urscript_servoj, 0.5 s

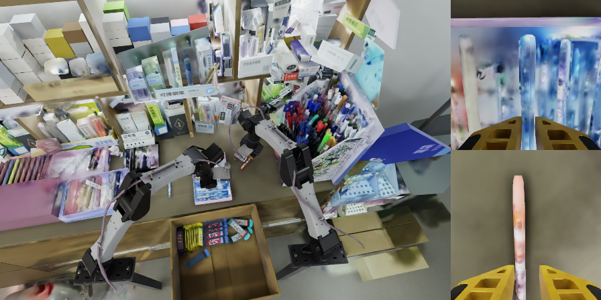R joints 24 145 132 -76 -4 -114, 447 -190 45, -1 7 -100, 67 74 5, 18. L joints -51 141 121 -60 7 35, 317 -12 37, 3 -21 -98, -100 -6 -2, 9. Camera -144 -43 997, 55 -3 -83, -7 -100 -1
servoj([0.4158, 2.5266, 2.2983, -1.3210, -0.0664, -1.9882]) # right
rq_move(207) # right
servoj([-0.8821, 2.4555, 2.1112, -1.0444, 0.1191, 0.6184]) # left
rq_move(232) # left

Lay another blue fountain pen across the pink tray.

servoj([0.4146, 2.5914, 2.3048, -1.3214, -0.0704, -1.9894]) # right
rq_move(205) # right
servoj([-0.8821, 2.4808, 2.1077, -1.0470, 0.1178, 0.6187]) # left
rq_move(250) # left
